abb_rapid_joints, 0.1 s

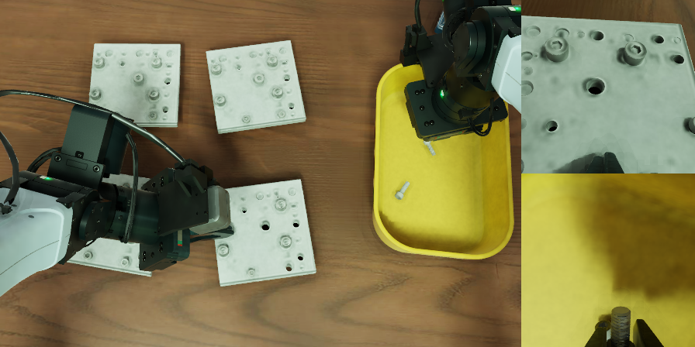R joints 5 123 91 -53 2 -9, 424 -233 41, 5 -3 -100, 22 -98 4, 12. L joints -16 105 47 -14 52 60, 280 39 48, -1 -80 -60, -99 -6 11, 0. Camera 142 4 712, 30 -2 -95, 0 -100 2
T_ROB_R: MoveAbsJ [5.1,122.9,91.5,-53.5,2.2,-9.3], vmax, fine, tool0;
T_ROB_R: g_MoveTo 11.7;
T_ROB_L: MoveAbsJ [-16.5,104.6,47.4,-13.8,52.2,59.7], vmax, fine, tool0;
T_ROB_L: g_MoveTo 0.0;

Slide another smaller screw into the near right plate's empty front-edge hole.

T_ROB_R: MoveAbsJ [5.9,122.0,96.2,-56.3,3.1,4.9], vmax, fine, tool0;
T_ROB_R: g_MoveTo 5.2;
T_ROB_L: MoveAbsJ [-16.4,105.6,47.0,-14.0,49.5,59.6], vmax, fine, tool0;
